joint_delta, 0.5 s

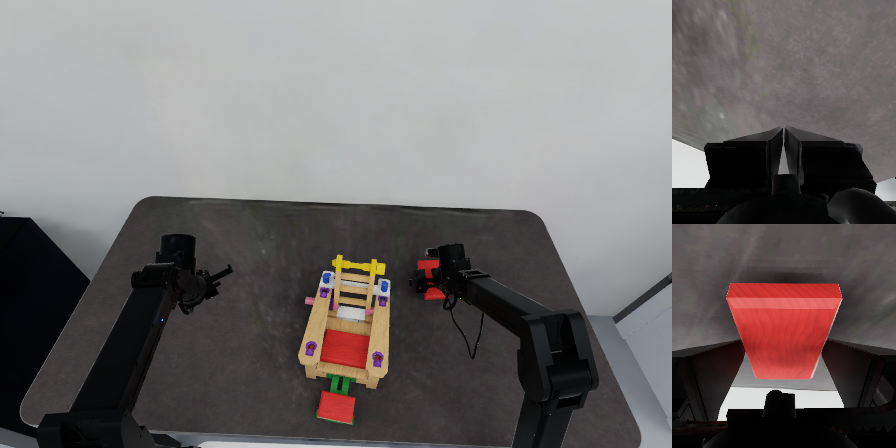R joints 11 113 74 -16 5 5, 486 -224 42, 56 4 -83, -9 100 -1, 64. L joints 7 83 71 -52 0 -25, 351 347 160, 43 6 -90, -48 86 -17, 0. Camera -55 41 886, 66 1 -75, 4 -100 2

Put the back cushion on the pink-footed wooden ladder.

R508386361538454442459
